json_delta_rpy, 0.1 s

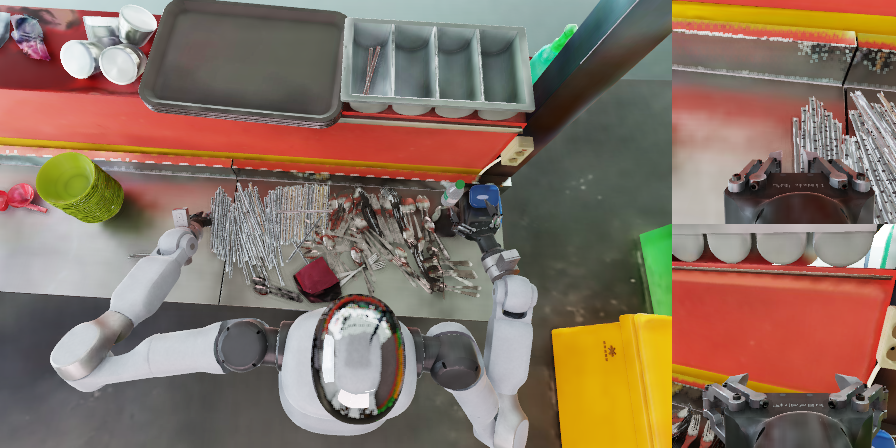R 425 -339 280, 93 26 -25, 28 -96 3, 102. L 428 510 49, 61 8 -79, 13 -99 0, 25. Camera 15 37 1315, 30 1 -95, 5 -100 1

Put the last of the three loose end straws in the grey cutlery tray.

{"left": {"position": {"x": 2.4, "y": -0.1, "z": -3.1}, "rotation": {"roll": -0.1, "pitch": 0.4, "yaw": 0.0}, "grip": 0.24}}
